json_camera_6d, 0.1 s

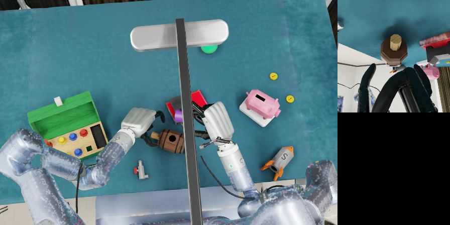R 36 9 1138, -96 -13 23, 0 -87 -49, 31, tips -10 93 120, -24 120 144, -25 78 85, -39 80 71, -56 81 63. L -32 66 1317, 77 41 49, 27 -90 33, 73, tips 37 80 134, 53 144 142, 40 78 77, 54 79 64, 69 81 54. Camera 1331, 0 -35 -94
{"right": {"position": [0.036, 0.009, 1.138], "rotation": [-0.268, 0.477, -0.837, -0.004, -0.869, -0.494], "gripper": 0.031, "thumb": [-0.010, 0.093, 0.120], "index": [-0.024, 0.120, 0.144], "middle": [-0.025, 0.078, 0.085], "ring": [-0.039, 0.080, 0.071], "little": [-0.056, 0.081, 0.063]}, "left": {"position": [-0.032, 0.066, 1.317], "rotation": [-0.575, 0.123, 0.809, 0.272, -0.904, 0.330], "gripper": 0.073, "thumb": [0.037, 0.080, 0.134], "index": [0.053, 0.144, 0.142], "middle": [0.040, 0.078, 0.077], "ring": [0.054, 0.079, 0.064], "little": [0.069, 0.081, 0.054]}}

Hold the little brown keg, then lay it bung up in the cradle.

{"right": {"position": [0.036, 0.009, 1.138], "rotation": [-0.269, 0.478, -0.836, -0.005, -0.869, -0.495], "gripper": 0.000, "thumb": [-0.010, 0.093, 0.120], "index": [-0.024, 0.120, 0.144], "middle": [-0.024, 0.078, 0.085], "ring": [-0.039, 0.080, 0.071], "little": [-0.056, 0.081, 0.063]}, "left": {"position": [-0.031, 0.067, 1.319], "rotation": [-0.578, 0.122, 0.807, 0.273, -0.903, 0.332], "gripper": 0.081, "thumb": [0.037, 0.080, 0.133], "index": [0.053, 0.143, 0.142], "middle": [0.040, 0.078, 0.077], "ring": [0.054, 0.079, 0.064], "little": [0.069, 0.081, 0.054]}}
